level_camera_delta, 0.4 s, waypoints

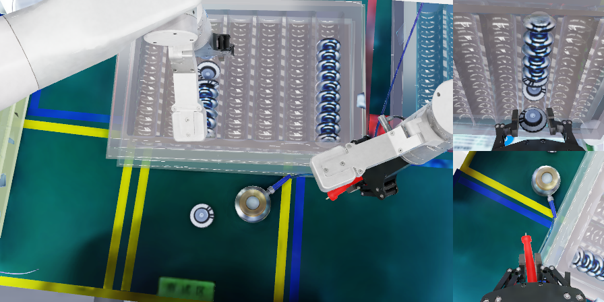R 135 776 141, -38 91 -17, -41 0 91, 13. L -81 771 342, 6 98 18, -100 6 -1, 39. Camera 890, -6 97 23, 100 6 0

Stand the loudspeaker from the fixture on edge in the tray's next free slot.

R500500500500500500487 L499502510505507507461
